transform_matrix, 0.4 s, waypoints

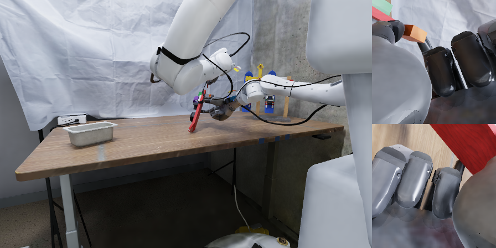R 582 37 108, 36 92 -11, -51 30 81, 49, tips -75 -136 221, -75 -198 222, -31 -144 124, -10 -148 122, 4 -150 111. L 589 -2 245, 82 24 -52, 56 -50 66, 17, tips -48 147 223, -47 175 225, -23 143 133, -3 147 129, 11 154 117. Camera -321 512 228, 90 -39 -20, -40 -92 0
right matrix: -0.779 -0.510 0.364 0.582 0.236 0.299 0.924 0.037 -0.580 0.806 -0.113 0.108; gripper: 0.049; thumb: -0.075 -0.136 0.221; index: -0.075 -0.198 0.222; middle: -0.031 -0.144 0.124; ring: -0.010 -0.148 0.122; little: 0.004 -0.150 0.111
left matrix: 0.098 0.562 0.821 0.589 0.831 -0.500 0.243 -0.002 0.547 0.659 -0.516 0.245; gripper: 0.017; thumb: -0.048 0.147 0.223; index: -0.047 0.175 0.225; middle: -0.023 0.143 0.133; ring: -0.003 0.147 0.129; little: 0.011 0.154 0.117

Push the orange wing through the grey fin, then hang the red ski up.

right matrix: -0.780 -0.509 0.364 0.582 0.237 0.299 0.924 0.036 -0.580 0.807 -0.113 0.108; gripper: 0.004; index: -0.074 -0.198 0.222
left matrix: 0.118 0.541 0.833 0.594 0.811 -0.537 0.234 -0.016 0.574 0.648 -0.502 0.251; gripper: 0.000; index: -0.047 0.175 0.224
